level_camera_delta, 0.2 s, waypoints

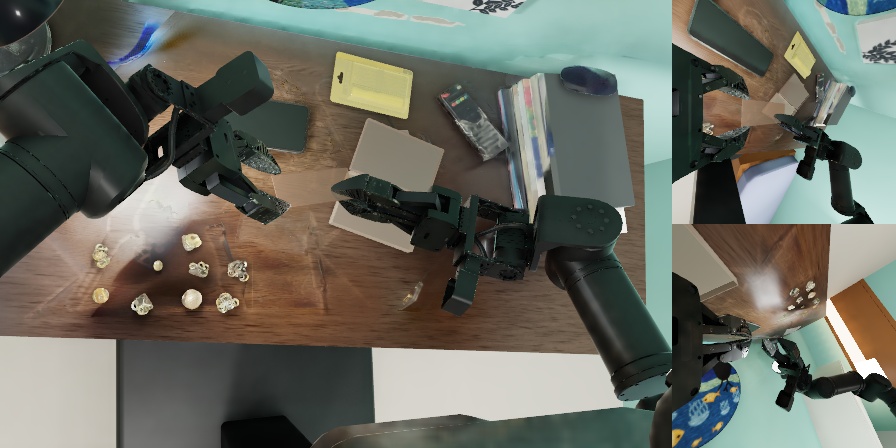R 232 743 136, -93 21 30, -8 -91 42, 2. L 149 744 130, 75 64 -17, 16 -42 -89, 54. Camera 856, 29 95 11, 96 -29 0

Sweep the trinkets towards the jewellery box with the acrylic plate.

R500500500500500500498 L500500500500500500486
